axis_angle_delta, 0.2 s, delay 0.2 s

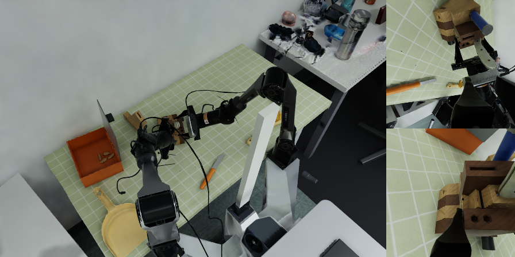R 346 -36 91, 64 56 -52, 75 -33 57, 64. L 254 60 208, 29 -70 -66, 52 -47 72, 36. Camera -321 443 1147, 47 -39 -79, -64 -77 0

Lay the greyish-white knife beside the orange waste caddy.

right position: 0.0 0.0 0.0; gripper: 5.3
left position: 3.3 -1.7 0.4; rotation: -0.49 0.85 0.20 14.2; gripper: 3.7
